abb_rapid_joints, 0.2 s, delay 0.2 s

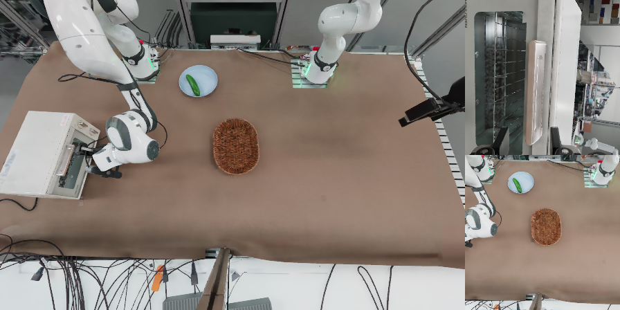R joints 21 36 -4 -98 -61 89 45, 601 -66 210, -6 -95 -30, 2 -30 95, 38. Camera 843 543 923, -32 -1 -95, 0 100 0
MoveAbsJ [21.4,35.9,-4.3,-98.0,-60.8,88.9,45.3], vmax, fine, tool0;
g_MoveTo 38.2;

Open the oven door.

MoveAbsJ [23.2,41.4,-5.9,-93.9,-63.7,85.6,48.0], vmax, fine, tool0;
g_MoveTo 38.3;
